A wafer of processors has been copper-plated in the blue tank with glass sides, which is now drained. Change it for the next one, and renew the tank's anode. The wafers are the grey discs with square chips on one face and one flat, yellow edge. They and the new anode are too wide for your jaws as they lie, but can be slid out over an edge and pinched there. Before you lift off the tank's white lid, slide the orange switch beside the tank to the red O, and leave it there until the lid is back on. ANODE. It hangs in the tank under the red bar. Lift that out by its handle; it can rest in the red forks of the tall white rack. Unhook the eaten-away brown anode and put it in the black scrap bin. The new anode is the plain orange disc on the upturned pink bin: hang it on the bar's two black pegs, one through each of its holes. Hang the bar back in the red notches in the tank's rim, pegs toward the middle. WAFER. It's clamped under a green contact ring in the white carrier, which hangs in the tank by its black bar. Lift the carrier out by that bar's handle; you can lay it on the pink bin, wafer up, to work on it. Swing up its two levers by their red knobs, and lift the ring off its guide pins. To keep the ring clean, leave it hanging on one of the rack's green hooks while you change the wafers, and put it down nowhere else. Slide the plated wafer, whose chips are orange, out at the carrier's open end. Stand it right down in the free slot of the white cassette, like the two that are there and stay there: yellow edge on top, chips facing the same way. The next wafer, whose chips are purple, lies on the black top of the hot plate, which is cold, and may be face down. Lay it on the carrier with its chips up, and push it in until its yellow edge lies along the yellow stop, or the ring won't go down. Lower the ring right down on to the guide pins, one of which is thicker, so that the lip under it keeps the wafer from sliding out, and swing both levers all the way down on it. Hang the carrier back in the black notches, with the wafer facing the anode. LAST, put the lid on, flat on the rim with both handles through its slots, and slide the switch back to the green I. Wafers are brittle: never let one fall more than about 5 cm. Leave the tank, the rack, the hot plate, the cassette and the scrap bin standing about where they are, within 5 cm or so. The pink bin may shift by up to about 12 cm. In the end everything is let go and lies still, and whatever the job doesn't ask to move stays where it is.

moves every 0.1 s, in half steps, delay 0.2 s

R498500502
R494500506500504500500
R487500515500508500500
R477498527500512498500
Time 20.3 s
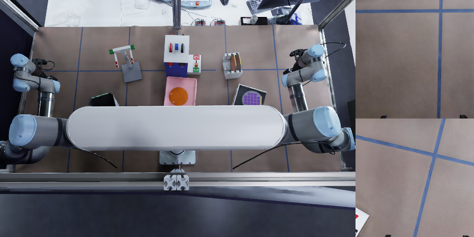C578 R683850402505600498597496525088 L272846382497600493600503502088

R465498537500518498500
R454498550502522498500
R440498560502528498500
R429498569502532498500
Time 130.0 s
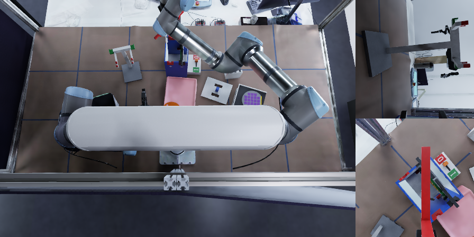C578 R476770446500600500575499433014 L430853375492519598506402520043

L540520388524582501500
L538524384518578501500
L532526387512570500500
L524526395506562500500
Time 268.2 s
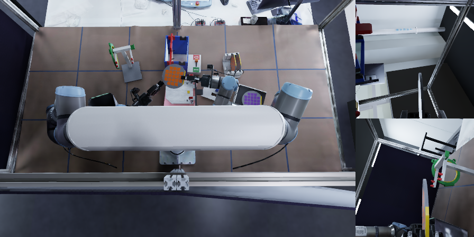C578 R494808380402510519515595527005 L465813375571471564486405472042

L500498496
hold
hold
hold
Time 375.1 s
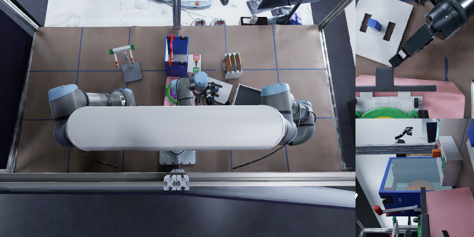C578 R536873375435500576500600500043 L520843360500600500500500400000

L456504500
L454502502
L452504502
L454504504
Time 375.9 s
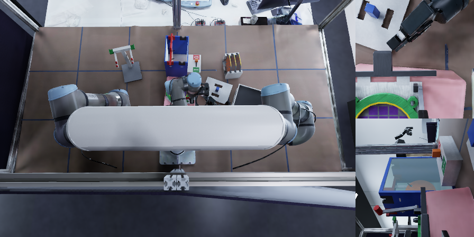C578 R536873375435500576500600500043 L510845359500600500500500400000

L456516502
L460516502
L460520502
L460522502
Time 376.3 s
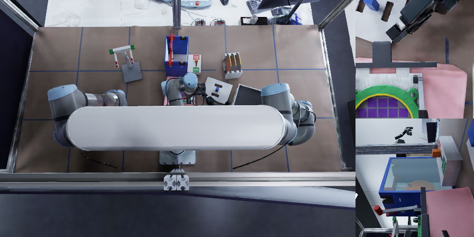C578 R536873375435500576500600500043 L505847359500600500500500400000

L462524503
L462526503
L462528503
L462530503
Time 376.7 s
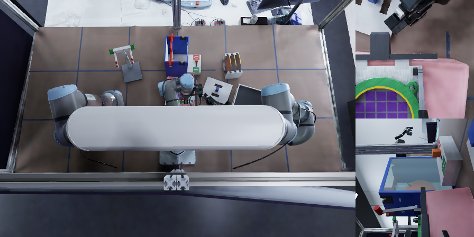C578 R536873375435500576500600500043 L501849359500600500500500400000

L462532501
L464534501
L466534501
L468536501
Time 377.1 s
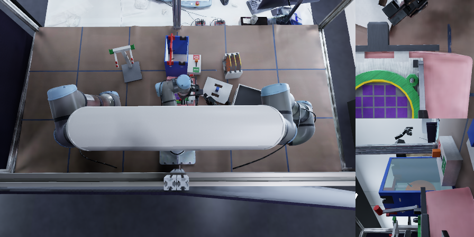C578 R536873375435500576500600500043 L497853359500600500500500400000

L468536501
L470536501
L478528501
L482526501
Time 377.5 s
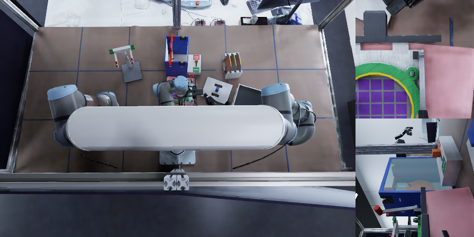C578 R536873375435500576500600500043 L493857359500600500500500400000

L484526501
L486524501
L488526500
L490520500
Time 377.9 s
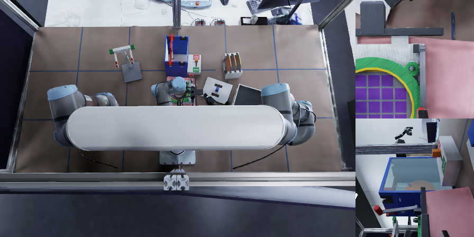C578 R536873375435500576500600500043 L491860360500600500500500400000

L494514500
L496508500
L496506500
L498496500
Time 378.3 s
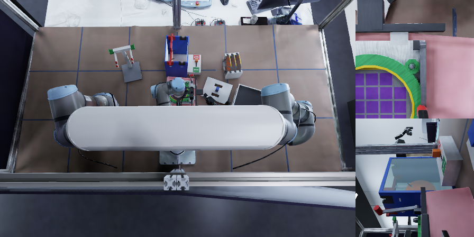C578 R536873375435500576500600500043 L490862360500600500500500400000

L498488500
L498476500
L498464500
L500454500
L500448502
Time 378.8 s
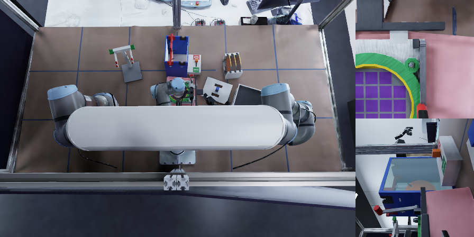C578 R536873375435500576500600500043 L489862359500600500500500400000

L500458502
L500470502
L500482502
L500488502
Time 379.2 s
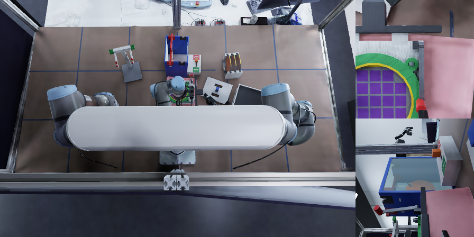C578 R536873375435500576500600500043 L489857359499600500500500400000

L500494502
hold
hold
hold
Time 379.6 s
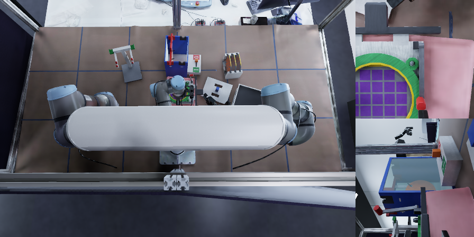C578 R536873375435500576500600500043 L489855360500600500500500400000

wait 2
L514500511
L550494540500502498500
L597480580500504498500
L641460621500506496500
L666440648502508496500
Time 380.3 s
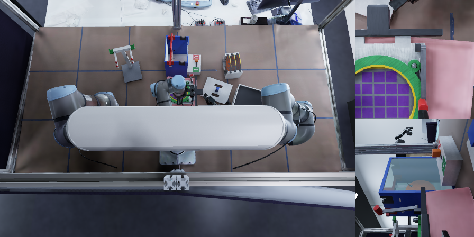C578 R536873375435500576500600500043 L491855361500600500500500400000

L664428652502508496500
L635430629502506496500
L594448590
L556466556
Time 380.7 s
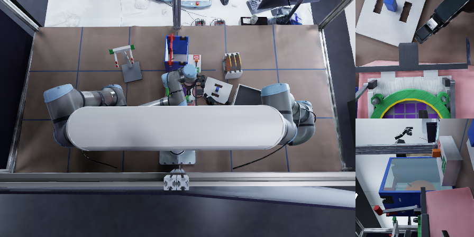C578 R536873375435500576500600500043 L509849377502600501497501400000

L529480529
L515490513
L506494506
L502498502
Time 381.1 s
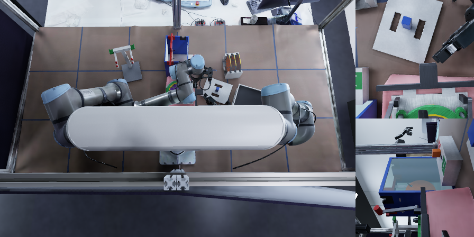C578 R536873375435500576500600500043 L518844385503600501496501400000

hold
hold
hold
hold
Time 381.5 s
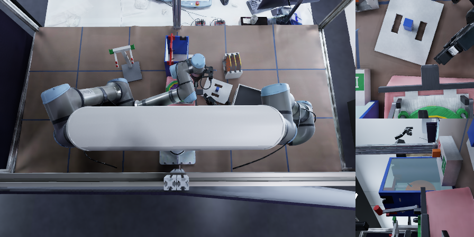C578 R536873375435500576500600500043 L519844386503600501496501400000

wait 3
L507496528498498502500
L519480581498492504500
L524470609498490506500
L522468601498492504500
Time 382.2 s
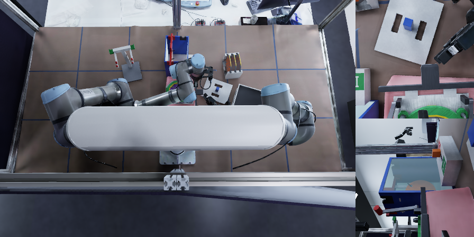C578 R536873375435500576500600500043 L519844387502600501496501400000

L517474573500494504500
L510482544
L507488524
L504492512
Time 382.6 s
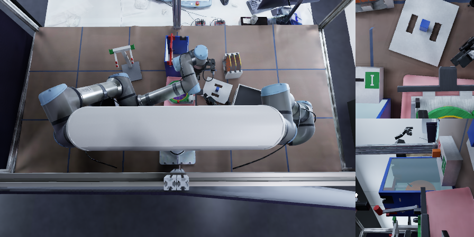C578 R536873375435500576500600500043 L521841398500600500500500400000

L504494508
L502494504
L502496502
hold
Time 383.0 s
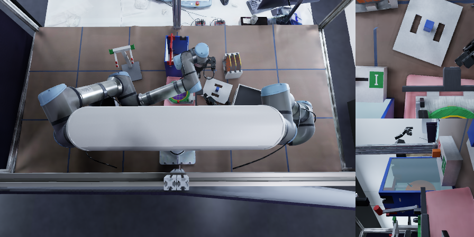C578 R536873375435500576500600500043 L521840400500600500500500400000

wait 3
L496512498
L492524498
L490534498
L480534499
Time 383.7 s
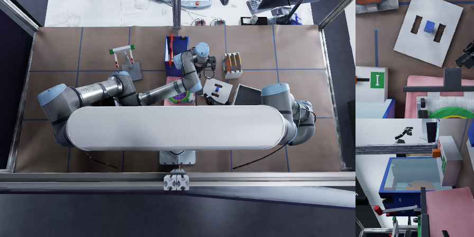C578 R536873375435500576500600500043 L521840400500600501500501400000

L472530497
L462520497
L456514498
L456508498
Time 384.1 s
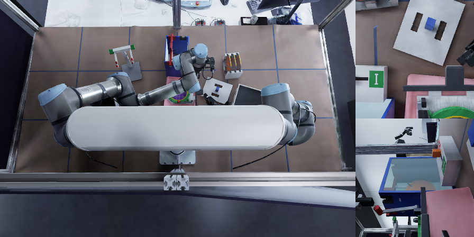C578 R536873375435500576500600500043 L520843400500600501500501400000

L452506500
L450506500
L454506500
L452510500
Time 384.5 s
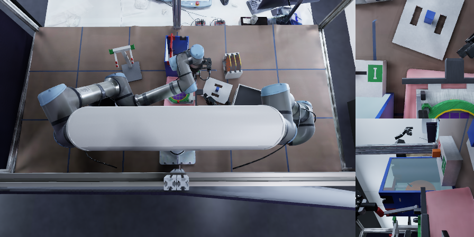C578 R536873375435500576500600500043 L515844400500600501500501400000

L452512500
L456512502
L456516502
L456518502
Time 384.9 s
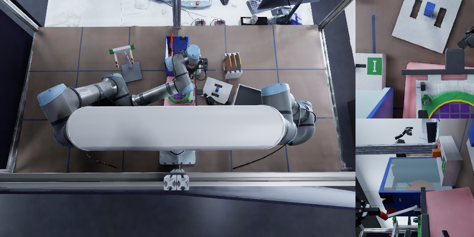C578 R536873375435500576500600500043 L510845400500600501500501400000

L458518500
L458522500
L458526500
L460526500
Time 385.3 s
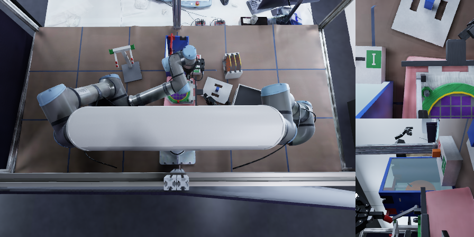C578 R536873375435500576500600500043 L505847400500600501500501400000

L460530502
L460532502
L460532502
L468526501
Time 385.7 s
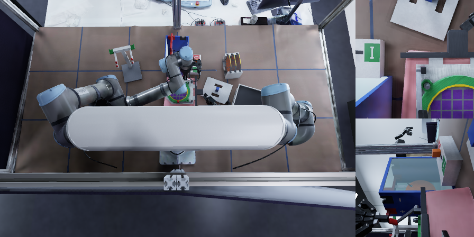C578 R536873375435500576500600500043 L500849400500600501500501400000

L470528501
L470530499
L470534499
L468538499
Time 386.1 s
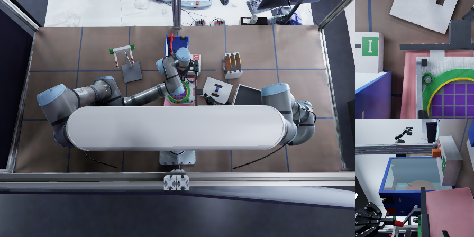C578 R536873375435500576500600500043 L496853400500600501500501400000

L470540499
L470540499
L478532499
L480530499
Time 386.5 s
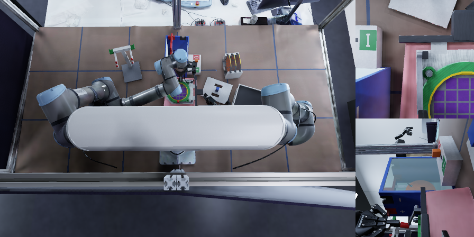C578 R536873375435500576500600500043 L493856400500600501500501400000

L484530497
L486528497
L488528496
L490524498
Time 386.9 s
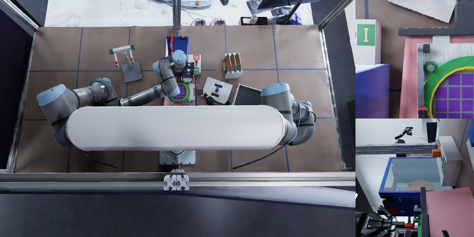C578 R536873375435500576500600500043 L491860400500600501500501400000

L492518498
L494514498
L496510498
L498500496
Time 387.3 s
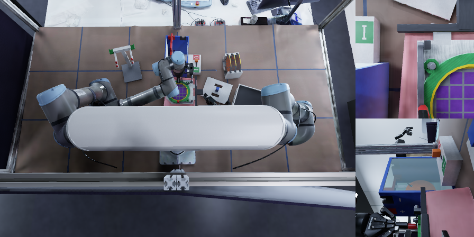C578 R536873375435500576500600500043 L490862400500600501500501400000

L498492496
L498478496
L498466496
L500456498
L500450502
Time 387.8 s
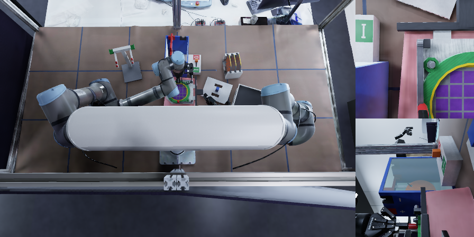C578 R536873375435500576500600500043 L489862400500600501500501400000

L500460502
L500472502
L500482502
L502490500
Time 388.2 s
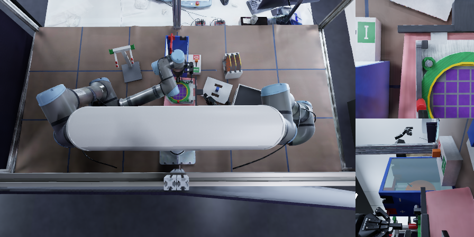C578 R536873375435500576500600500043 L489857400500600500500500400000

L502494500
hold
hold
hold
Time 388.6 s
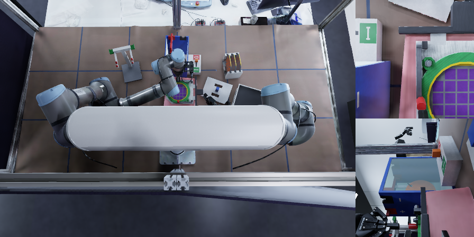C578 R536873375435500576500600500043 L489855400500600501500501400000

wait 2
L492500502498500494500
L470490505497500478500
L438470504494504460500
L408442496494508444500
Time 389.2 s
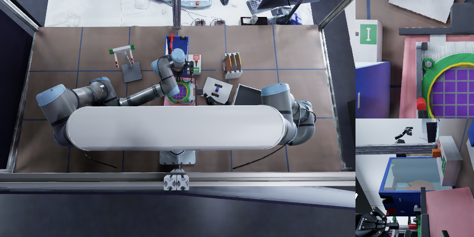C578 R536873375435500576500600500043 L489855400501600500500500400000

L391420484494512438500
L399420476496512444500
L423436477496510460500
L449458482499506476500
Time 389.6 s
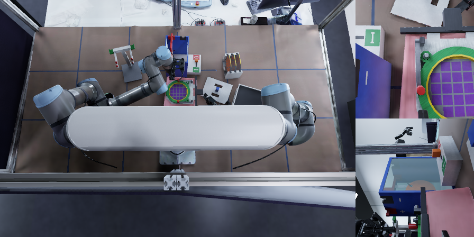C578 R536873375435500576500600500043 L481850400520598498498498400000

L472476489500504488500
L486488495
L492496498
L496498498
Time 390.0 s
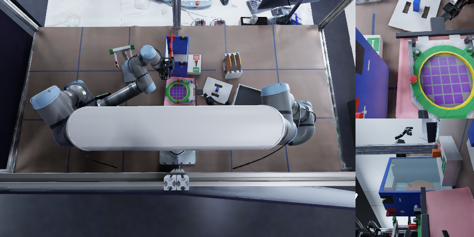C578 R536873375435500576500600500043 L474843398533594496494498400000

hold
hold
L490498502500498498500
L466490505500498492500
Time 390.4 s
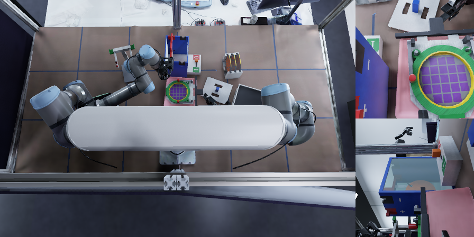C578 R536873375435500576500600500043 L473843397534594496494498400000

L430478507499498482500
L388462504499498474500
L352444494499500466500
L329430481501502464500
L323422465501506464500
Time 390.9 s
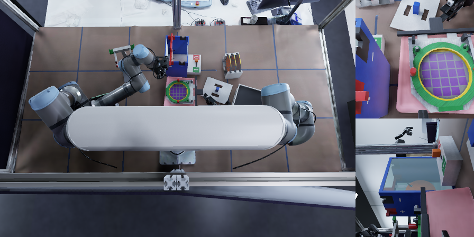C578 R536873375435500576500600500043 L466841398539592496494498400000

L334424454501506468500
L368436457501506476500
L411456465501504484500
L447474478500502490500
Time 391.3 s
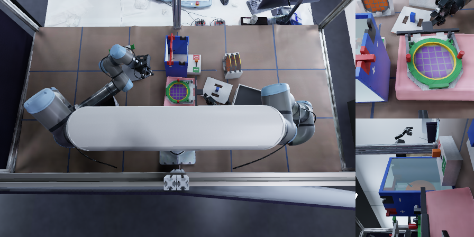C578 R536873375435500576500600500043 L445832395553585496493499400000

L474486489
L488494494
L496498498
hold
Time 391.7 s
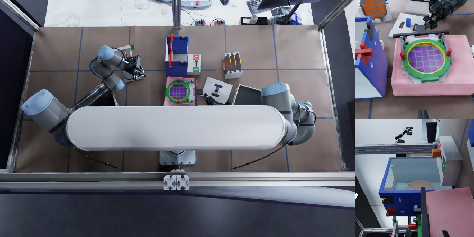C578 R536873375435500576500600500043 L437828392557582495491500400000

hold
hold
hold
R479502515
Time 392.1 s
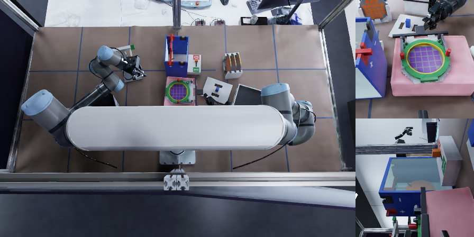C578 R536873375435500576500600500043 L436827392557582495491500400000

R440502548
R419502567
R428500561
R448500546
R471498527
R487500515
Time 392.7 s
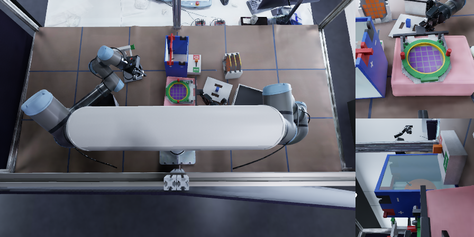C578 R528874381435500576500600500043 L436828392557582495491500400000

R494500508
R498500504
hold
hold
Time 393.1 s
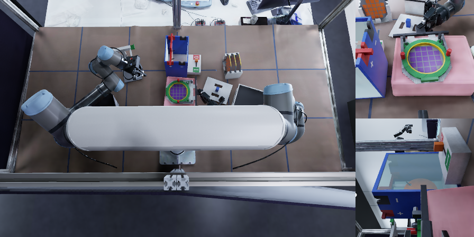C578 R525873383435500576500600500043 L436828392557582495491500400000

R500500500500500500460
R500500500500500500460
R500500498500500500460
hold
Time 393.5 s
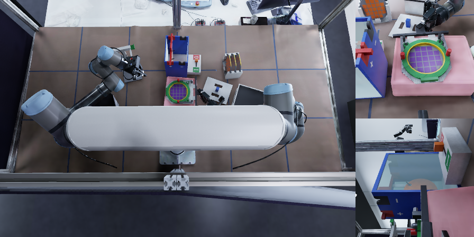C578 R525873384435500576500600500043 L436828392557582495491500400000

R500500498500500500471
R500500498500500498487
R500500498500500500487
R500500498500500500487
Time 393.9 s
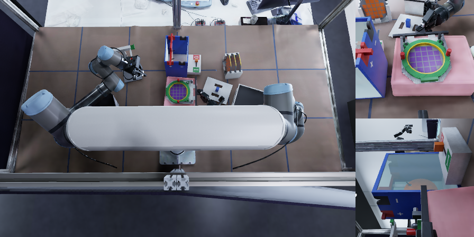C578 R525873384436500576500600500014 L436828392557582495491500400000

R500488500
R500476500
R500464500
R498454502
R498450502
R498460502
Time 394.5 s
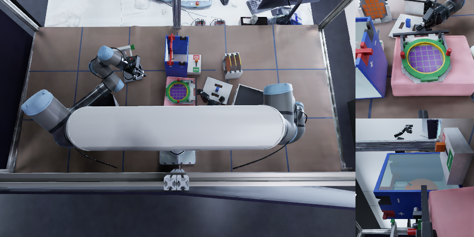C578 R526872384436500576500600500014 L436828392557582495491500400000

R500470504
R500482504
R500488504
R500492504
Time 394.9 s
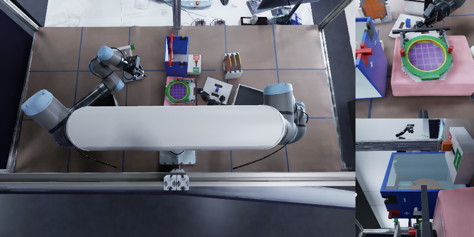C578 R525867383435500576500600500014 L436828392557582495491500400000

R500494504
R500496504
hold
hold
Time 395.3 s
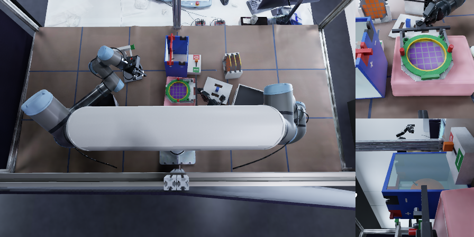C578 R525866384435500576500600500014 L436828392557582495491500400000

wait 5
R490488500504502498490
R468450507516504495490
R443398516530506491490
R419344523544510488490
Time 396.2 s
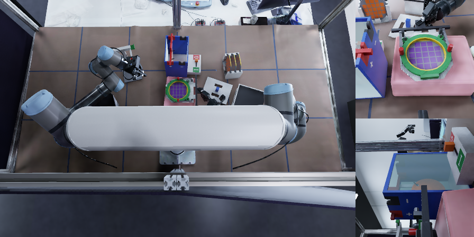C578 R525865384436499577500600501014 L436828392557582495491500400000

R409308528551514486490
R415302527553518486490
R433330523544516488490
R457380516532512491490
